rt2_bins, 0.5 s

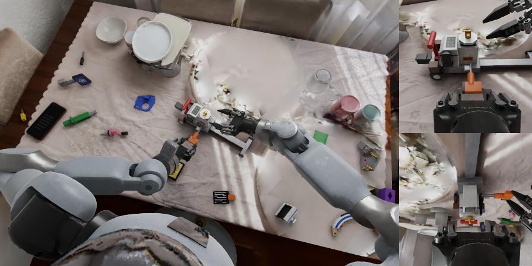R 470 114 129, 6 86 -50, -100 7 0, 57. L 365 162 58, 70 -6 -71, -9 -100 0, 42. Camera 100 -12 1011, 31 16 -94, 46 -89 0

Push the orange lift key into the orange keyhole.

0 128 128 128 128 128 128 113 133 128 129 128 128 128 255
